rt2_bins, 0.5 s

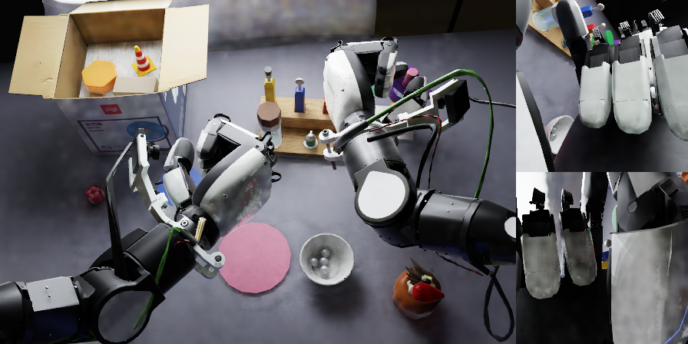R 580 -153 131, 46 -52 -72, -78 -63 -4, 11, tips 40 89 66, 43 52 70, 22 73 5, 37 71 -9, 48 71 -25. L 485 109 143, 58 22 -78, 40 -92 4, 23, tips 45 -96 69, 44 -46 72, 22 -72 11, 34 -72 -3, 47 -70 -18. Camera 136 -7 712, 47 7 -88, 1 -100 -8

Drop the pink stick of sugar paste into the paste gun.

0 128 128 128 128 128 128 174 128 128 128 128 128 128 128 128 128 128 128 128 128 128 128 128 128 128 128 128 128 175 128 128 128 128 128 128 128 128 128 128 128 128 128 128 128
